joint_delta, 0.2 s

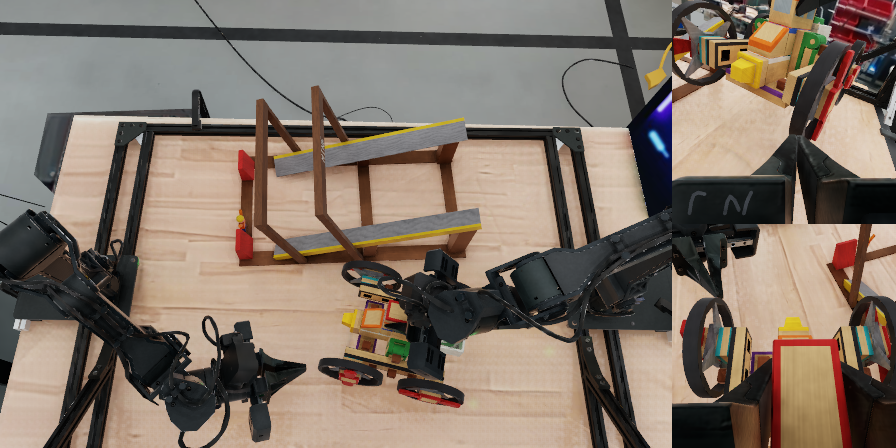R joints 21 85 65 -29 21 27, -84 -67 205, 10 70 -71, 97 -22 -8, 31. L joints -42 102 36 44 -53 -35, -156 81 135, 23 -95 -23, -91 -29 29, 0. Camera -289 24 1029, 40 0 -92, 2 -100 1

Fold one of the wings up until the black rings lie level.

R523525497529487466481 L489508475544511565500
